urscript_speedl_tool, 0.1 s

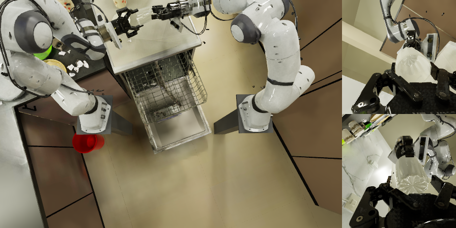R -114 891 693, -92 -19 -34, 39 -51 -77, 87. L -157 888 672, 90 0 44, 22 87 -45, 73. Camera 1129, 0 98 18, 100 0 0

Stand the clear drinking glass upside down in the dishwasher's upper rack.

speedl(in_tool([0.000, 0.000, 0.000, -0.01, -0.01, -0.08]), a=5) # right
rq_move(116) # right
speedl(in_tool([0.000, 0.000, 0.000, 0.00, 0.00, 0.00]), a=5) # left
rq_move(161) # left
